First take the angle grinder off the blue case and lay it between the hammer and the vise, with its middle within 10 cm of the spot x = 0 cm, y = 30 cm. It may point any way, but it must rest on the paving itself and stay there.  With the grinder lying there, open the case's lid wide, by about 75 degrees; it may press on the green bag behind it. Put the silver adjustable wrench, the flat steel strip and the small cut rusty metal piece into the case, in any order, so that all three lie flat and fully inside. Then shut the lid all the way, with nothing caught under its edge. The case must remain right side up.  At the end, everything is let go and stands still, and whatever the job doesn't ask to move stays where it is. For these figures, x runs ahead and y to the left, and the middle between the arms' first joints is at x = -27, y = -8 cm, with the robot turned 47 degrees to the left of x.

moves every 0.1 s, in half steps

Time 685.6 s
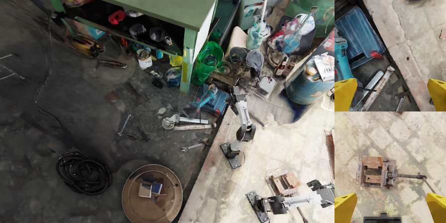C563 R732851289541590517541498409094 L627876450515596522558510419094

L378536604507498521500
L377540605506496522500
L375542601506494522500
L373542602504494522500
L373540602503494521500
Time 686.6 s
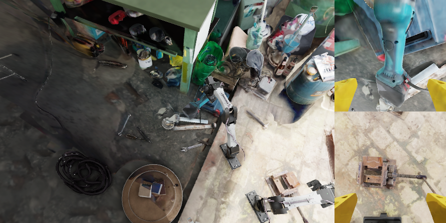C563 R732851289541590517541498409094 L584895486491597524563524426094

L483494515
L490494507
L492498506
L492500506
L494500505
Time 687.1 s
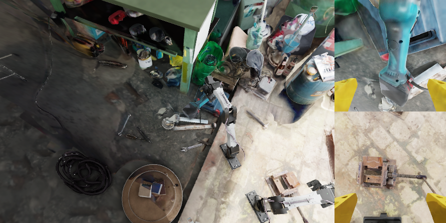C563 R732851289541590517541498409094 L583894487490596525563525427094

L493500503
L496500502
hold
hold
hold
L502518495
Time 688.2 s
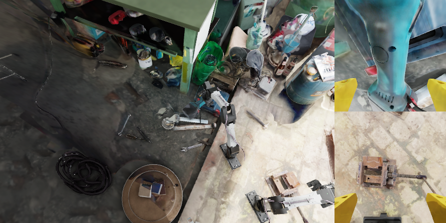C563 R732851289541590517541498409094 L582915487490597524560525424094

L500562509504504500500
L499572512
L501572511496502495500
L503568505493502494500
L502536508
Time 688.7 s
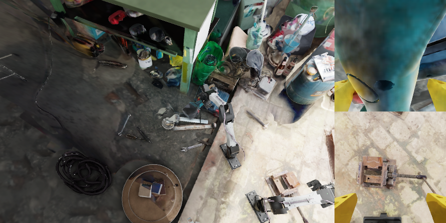C563 R732851289541590517541498409094 L581928489491597523559524423094

L500504513
L501502511
L502502508
L502502508
L502504508
L502502508
L502502508
L501502506
L501502506
L501502506
L500502504
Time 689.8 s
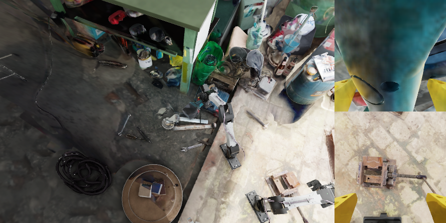C563 R732851289541590517541498409094 L581928489492597525558525422094

L500502504
L499502503
L499502503
L499502503
L500502504
L499502503
L499502503
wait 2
L499502503500496500460
L499502503500496500460
L499502503501496502460
L500504500500498500460
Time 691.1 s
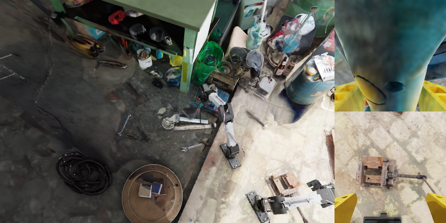C563 R732851289541590517541498409094 L580928490492596525558525423059

L499504498500498500460
L499504498500498500460
L499488498
L502472499
L502450499
L502428499
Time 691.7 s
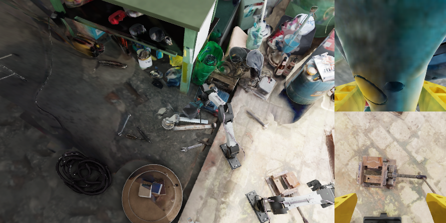C563 R732851289541590517541498409094 L580927490492597524559524423059

L505402496
L507376492506500504490
L513354485507502506490
L508358494513502509490
L510338493517500512490
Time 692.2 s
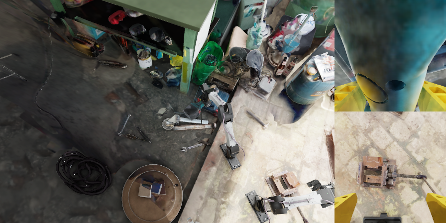C563 R732851289541590517541498409094 L583927487497598518560516422058

L505340497519498513490
L505340497519498513490
L503342501520500515490
L498342505521500517490
L496342506524500518490
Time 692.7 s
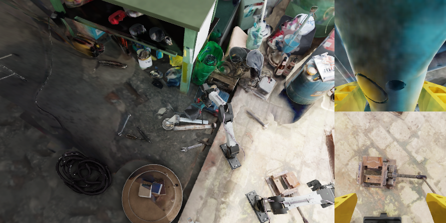C563 R732851289541590517541498409094 L584926486499599516561513422058

L494342507524500518490
L493342508524500518490
L488346512526498519490
L475352527532500521490
L470360531534502522490
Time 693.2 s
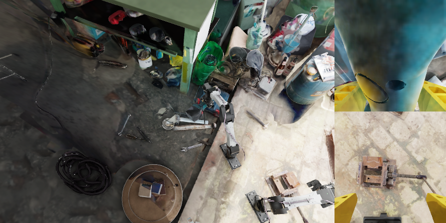C563 R732851289541590517541498409094 L587922483499599511562509422058

L474368530533502518490
L479382527529504515490
L488404521524504509490
L491428515519504507490
L494452511513502505490
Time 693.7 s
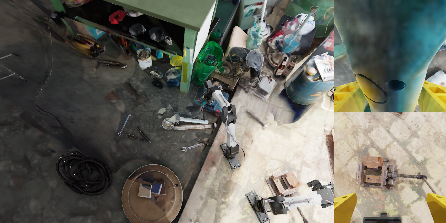C563 R732851289541590517541498409094 L585910485493597522560522423058

L495472509508502503490
L496488506
L498498505
L498498505
L498498505
L498498505
L498498505
L498498505
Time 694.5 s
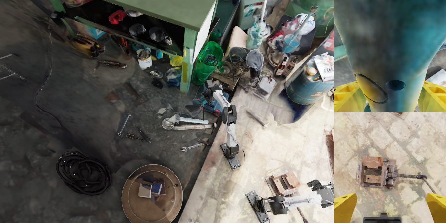C563 R732851289541590517541498409094 L585907486492597524559524423058

L500498504
L499502503
L500504500
L502506499
L500506500
L515504493
L529504487
L566502467501504502490
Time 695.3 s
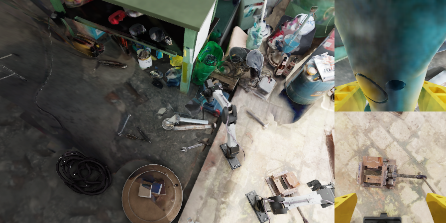C563 R732851289541590517541498409094 L584907487491596527559527424058

L605500445501506502490
L645494423498510501490
L664488420500510500490
L664490425503510503490
L652498424503508505490
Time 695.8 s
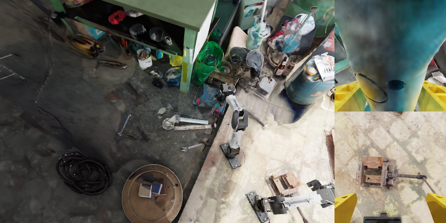C563 R732851289541590517541498409094 L613902476493594532550532419058

L637512415499504507490
L624524410495500509490
L616532407494498511490
L614536408495496513490
L612536409496496515490
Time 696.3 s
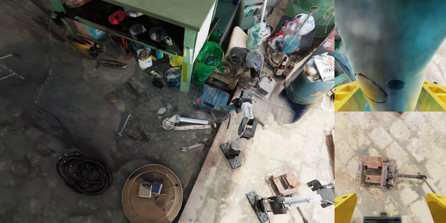C563 R732851289541590517541498409094 L644898461495593537541536416058

L610536408496496515490
L602540405497496517490
L593544400496494520490
L585550397497494523490
L579552398498492525490
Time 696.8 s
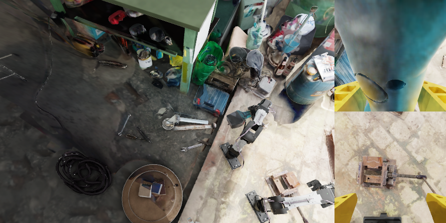C563 R732851289541590517541498409094 L675896444499592540534538414058

L575552400502492528490
L573554405503492530490
L575552413507492530490
L584554424510492531490
L587558427513492529490
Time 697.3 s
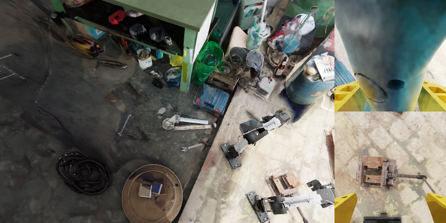C563 R732851289541590517541498409094 L699896421501591540528538412058

L586564423512494532490
L580568419513494534490
L578570420516496535490
L579570422520496535490
L580570424522498534490
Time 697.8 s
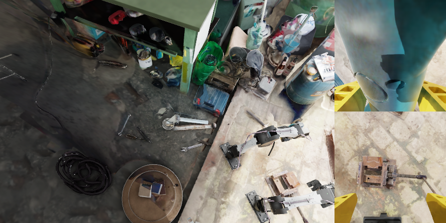C563 R732851289541590517541498409094 L724897400501591541524540412058

L575574428522500534490
L569582435523500531490
L551598452523500531490
L533612467524500533490
L509632487525500535490
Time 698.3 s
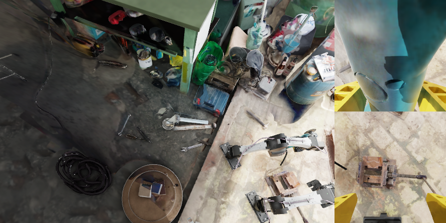C563 R732851289541590517541498409094 L746903383503591542523541412058

L489644501524500537490
L476654511524500537490
L473656517523500536490
L464638517522502534490
L453622517522502534490
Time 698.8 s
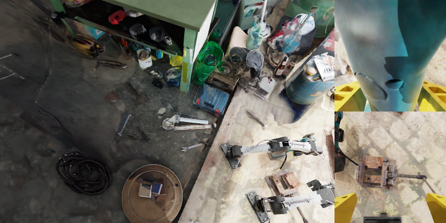C563 R732851289541590517541498409094 L752920382503590543525541412058

L441604516522502538490
L432602516523504540490
L431598516521504541490
L431592516521504541490
L428586515522504543490
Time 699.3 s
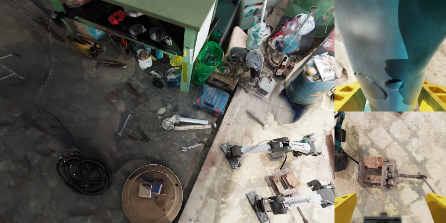C563 R732851289541590517541498409094 L753923382504590544526541413058

L428584515522504543490
L428584515522504543490
L428584515521504541490
L433578517518504538490
L448560515514502531490
L467540515511500519490
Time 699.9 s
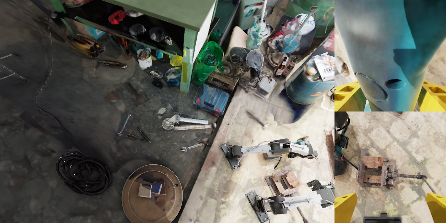C563 R732851289541590517541498409094 L746931382491586550516550415058

L483524515507498510490
L489512509504498505490
L493508508
L492508506
L494508505
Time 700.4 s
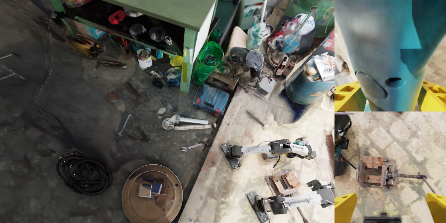C563 R732851289541590517541498409094 L745933383490585551515552416058

L496506502
L498506501
L498504501
hold
hold
hold
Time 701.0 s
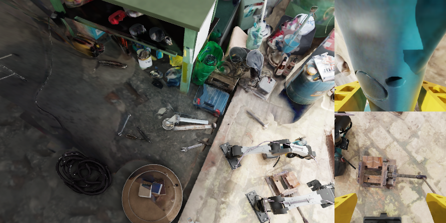C563 R732851289541590517541498409094 L744933383489585552515553417058

L500502500500500500526
L500502500500500500526
L501504497497498499522
L506516480482496495500
L504518480482496495500
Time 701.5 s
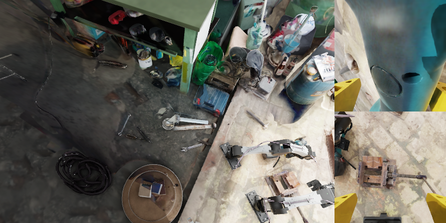C563 R732851289541590517541498409094 L744931386488580559512560421083

L502518479481496498500
L499516478482496499500
L497504470482496499500
L500490462482496499500
L509454443485498496500
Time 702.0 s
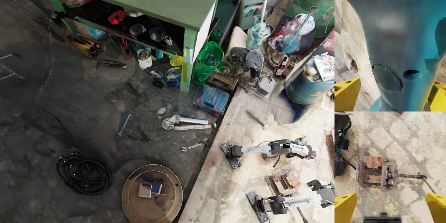C563 R732851289541590517541498409094 L744929385488582556513557419084

L514426425488498492500
L511412429492494484500
L504420432491490476500
L465446472488472483500
L431464508483458492500
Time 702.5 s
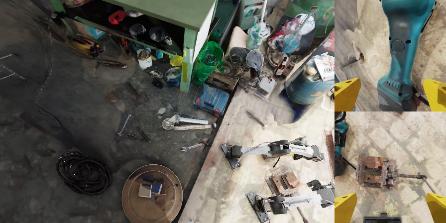C563 R732851289541590517541498409094 L744910377495584554524554419084

L397494545478442499493
L378516574472432502493
L369522584471426494493
L371520579470426487500
L371516570470426483494
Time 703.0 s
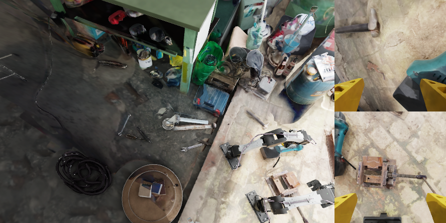C563 R732851289541590517541498409094 L719907398479589540560544434074

L376518566470428483500
L376522566470428483494
L378524565470430483500
L379524562472430482494
L383522561473432479500
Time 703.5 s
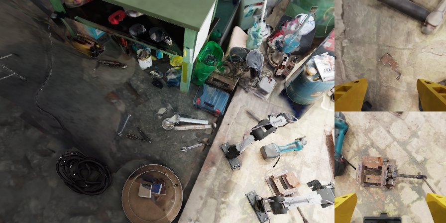C563 R732851289541590517541498409094 L692906421477595521591529469065

L385524555477434478494
L386526554478434475500
L387526552481436473500
L388528554483436473500
L389528551487438471495
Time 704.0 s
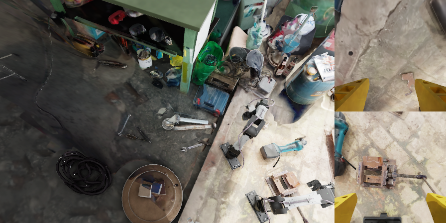C563 R732851289541590517541498409094 L663906440484598509598514516059

L391528550488438470495
L392530547490440469495
L393530549494440468500
L394532553498440468500
L396536556500440467500
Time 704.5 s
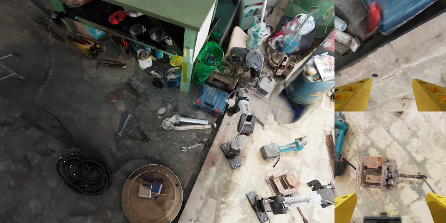C563 R732851289541590517541498409094 L633907454493599510581500559054

L399540564502438466494
L399544568501438464494
L406550568501444464495
L409554570502448466500
L426574560499464470495
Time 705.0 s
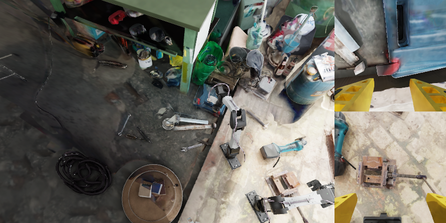C563 R732851289541590517541498409094 L604910468498599517549486586046

L438590553498478472500
L468590535495492476500
L488580523494500478500
L511558515496504482500
L521542512497506484500
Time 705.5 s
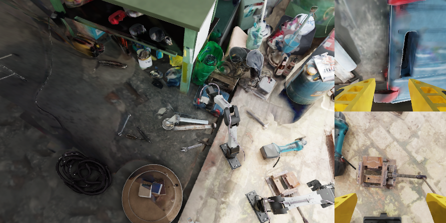C563 R732851289541590517541498409094 L593919474501599517540484590043

L526538508497506484500
L527540505497506484500
L528542503494506483500
L528542503494506483500
L524536500495504485500
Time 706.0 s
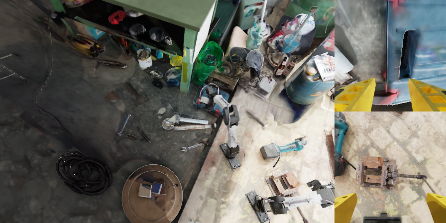C563 R732851289541590517541498409094 L594922475504599516541484590043

L520520500497504488500
L512506501499502494500
L507502501
hold
hold
